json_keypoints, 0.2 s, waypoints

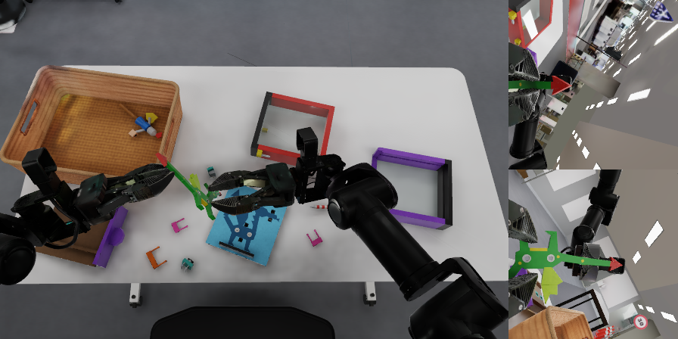R 381 68 167, -24 97 10, 87 26 -42, 38. L 399 146 235, 32 -93 15, -83 -20 52, 9. Camera 146 -6 872, 39 -1 -92, 2 -100 2
{"right": {"points": [409.2, -48.4, 154.6, 355.7, 60.1, 179.0, 406.0, 75.0, 154.5]}, "left": {"points": [360.1, 258.4, 217.1, 386.8, 143.3, 242.4, 411.2, 149.3, 227.0]}}

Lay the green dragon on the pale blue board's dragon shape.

{"right": {"points": [407.9, -42.0, 156.0, 354.7, 66.7, 179.9, 404.0, 81.3, 155.9]}, "left": {"points": [360.2, 258.4, 217.2, 390.8, 144.2, 240.1, 407.3, 148.3, 229.6]}}
